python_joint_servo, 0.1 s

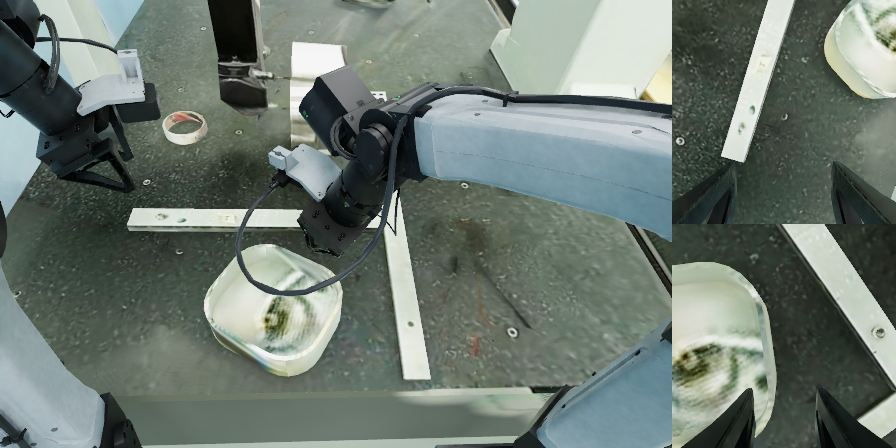R joints 39 91 68 -44 -6 -15, 277 11 114, 23 31 -92, 81 -59 0, 39. L joints 17 103 99 -87 22 89, 330 264 186, 9 -36 -93, -95 -30 2, 60. Camera -66 21 553, 63 -5 -77, -3 -100 4
right.servo_j([0.672, 1.594, 1.181, -0.770, -0.105, -0.254])
right.gripper.move(0.039)
left.servo_j([0.299, 1.799, 1.730, -1.514, 0.380, 1.559])
left.gripper.move(0.060)

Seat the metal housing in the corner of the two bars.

right.servo_j([0.682, 1.602, 1.189, -0.769, -0.150, -0.335])
right.gripper.move(0.038)
